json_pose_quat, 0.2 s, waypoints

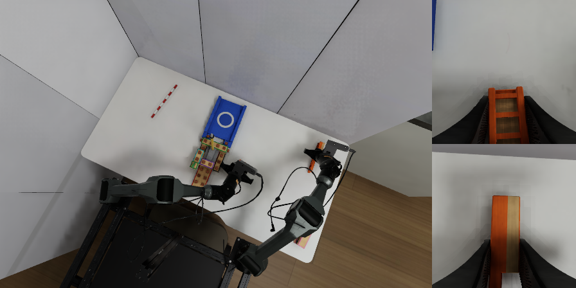R 557 -452 23, 51 2 -86, 4 -100 0, 23. L 345 -136 19, 70 -7 -71, -11 -99 0, 32. Camera 153 -96 1151, 20 10 -97, 42 -91 0
{"right": {"position": [0.557, -0.452, 0.023], "rotation": [0.004, -0.964, -0.021, -0.263], "gripper": 0.023}, "left": {"position": [0.345, -0.136, 0.019], "rotation": [0.020, 0.923, -0.050, 0.381], "gripper": 0.032}}

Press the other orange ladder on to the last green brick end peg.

{"right": {"position": [0.557, -0.452, 0.037], "rotation": [0.006, -0.965, -0.023, -0.260], "gripper": 0.000}, "left": {"position": [0.344, -0.135, 0.037], "rotation": [0.023, 0.923, -0.052, 0.380], "gripper": 0.000}}
